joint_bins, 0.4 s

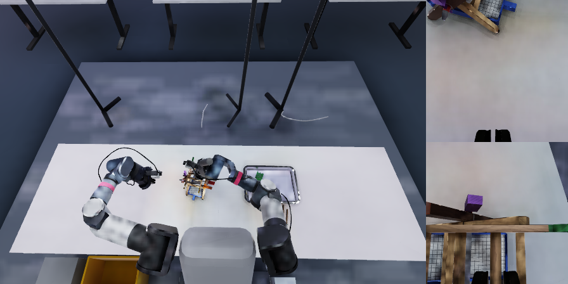R joints -79 -21 49 -80 -46 67 -102, 442 121 202, 32 44 -84, 94 -24 23, 9. L joints -45 87 -33 -82 -66 -74 -3, 357 366 217, 1 -42 -91, -100 -1 0, 0. Camera -103 4 1400, 53 2 -85, 2 -100 -1

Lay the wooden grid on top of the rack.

125 126 130 132 124 125 127 0 128 128 128 128 128 128 128 0
